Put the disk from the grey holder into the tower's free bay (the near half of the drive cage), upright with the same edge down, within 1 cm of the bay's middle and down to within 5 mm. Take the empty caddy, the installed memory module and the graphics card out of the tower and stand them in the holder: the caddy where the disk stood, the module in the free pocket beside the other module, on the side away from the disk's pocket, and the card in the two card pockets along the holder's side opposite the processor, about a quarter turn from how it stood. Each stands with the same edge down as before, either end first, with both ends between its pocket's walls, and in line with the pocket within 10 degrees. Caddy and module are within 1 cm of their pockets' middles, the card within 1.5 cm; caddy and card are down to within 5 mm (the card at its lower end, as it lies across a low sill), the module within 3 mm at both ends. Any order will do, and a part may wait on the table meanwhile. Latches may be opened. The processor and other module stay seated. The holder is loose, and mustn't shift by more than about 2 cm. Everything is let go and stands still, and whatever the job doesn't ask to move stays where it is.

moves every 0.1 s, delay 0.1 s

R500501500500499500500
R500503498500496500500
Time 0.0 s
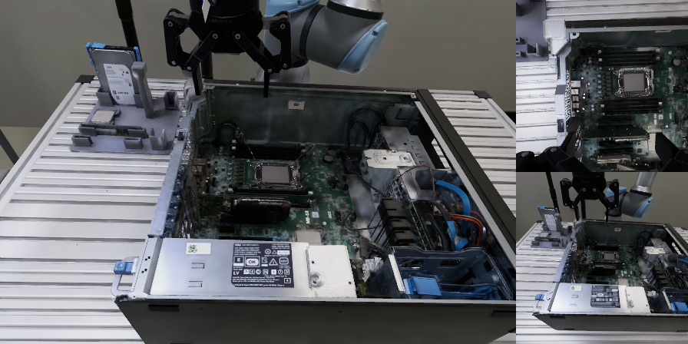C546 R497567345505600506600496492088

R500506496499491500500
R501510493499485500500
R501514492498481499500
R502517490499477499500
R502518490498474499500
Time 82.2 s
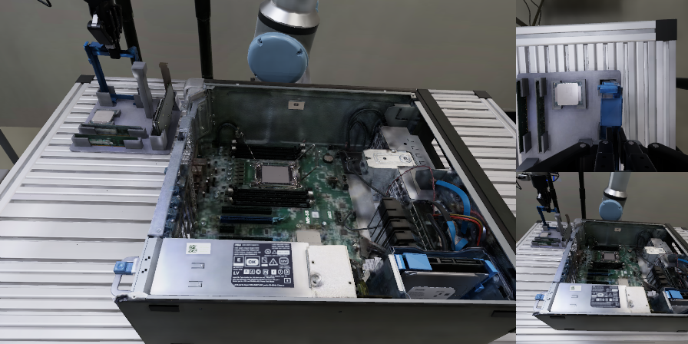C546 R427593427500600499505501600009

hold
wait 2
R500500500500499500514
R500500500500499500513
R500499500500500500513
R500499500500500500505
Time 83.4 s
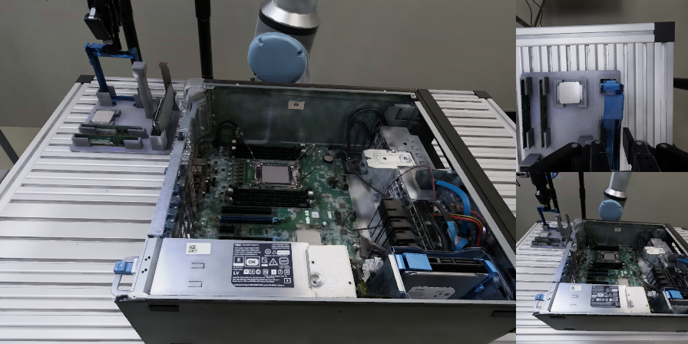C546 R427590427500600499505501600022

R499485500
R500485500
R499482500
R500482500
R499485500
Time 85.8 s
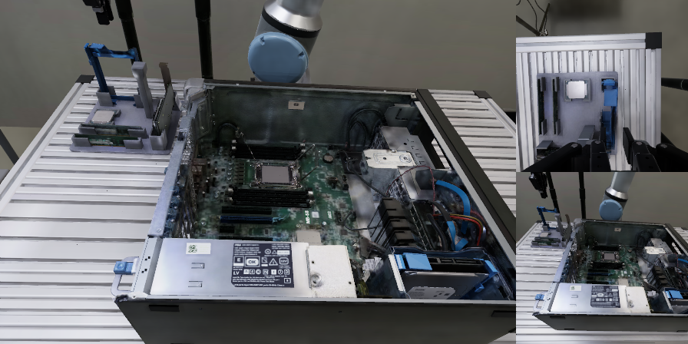C546 R427574427500600499504501600022

done
